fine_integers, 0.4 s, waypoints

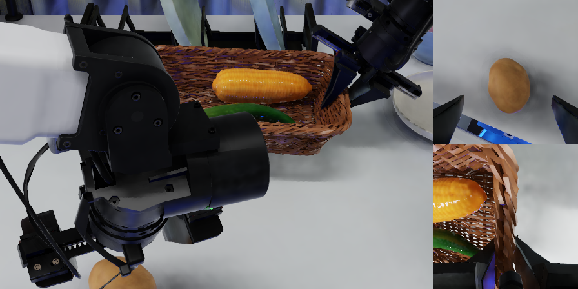R 454 -156 86, 3 51 -86, -8 -85 -51, 13. L 166 87 125, 46 19 -87, 38 -92 1, 84. Camera -226 2 552, 79 0 -62, -1 -100 0
45440,-15569,8567,-26001,1123,-50,1255,16575,8707,12529,-28913,-5805,-7666,8359

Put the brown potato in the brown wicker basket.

45438,-15566,8562,-25992,1109,-59,0,19363,9517,4101,-28917,-5815,-7683,8458
